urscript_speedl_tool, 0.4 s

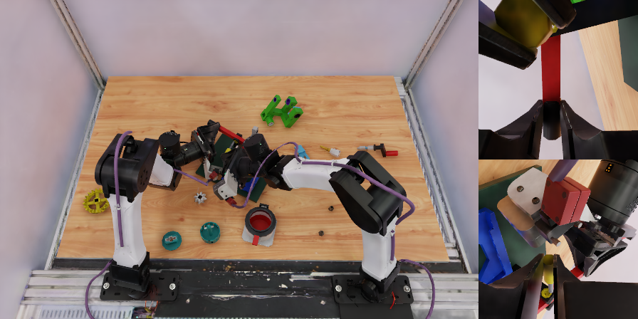R -60 867 527, -77 57 30, -51 -82 26, 12. L -86 858 632, 84 13 53, -22 97 11, 18. Camera 954, -2 86 52, 100 2 0

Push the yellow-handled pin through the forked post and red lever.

speedl(in_tool([-0.002, 0.001, 0.001, -0.02, 0.00, 0.00]), a=5) # right
rq_move(255) # right
speedl(in_tool([0.000, 0.000, 0.000, 0.00, 0.00, 0.00]), a=5) # left
rq_move(248) # left
